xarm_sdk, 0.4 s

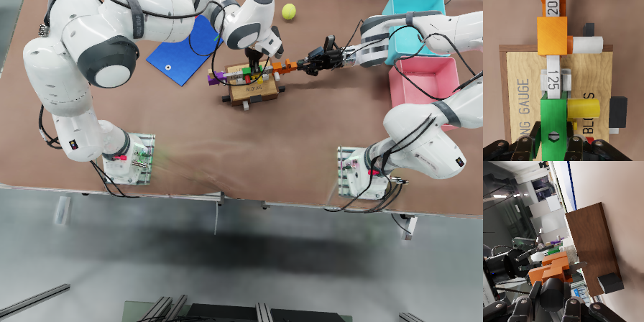R 397 -215 111, -25 97 1, -30 -7 -95, 26. L 348 -7 132, 0 1 -100, -97 -25 0, 28. Camera -246 9 1035, 22 1 -98, 6 -100 0
right.set_servo_cartesian([397.0, -214.7, 111.0, -89.6, 18.1, 14.7])
right.set_gripper_position(261)
left.set_servo_cartesian([348.1, -6.5, 132.4, 179.9, 0.5, -75.8])
left.set_gripper_position(285)

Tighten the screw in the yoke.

right.set_servo_cartesian([398.1, -217.1, 108.2, -89.5, 17.9, 14.2])
right.set_gripper_position(436)
left.set_servo_cartesian([348.2, -6.5, 132.4, 179.9, 0.5, -75.8])
left.set_gripper_position(0)
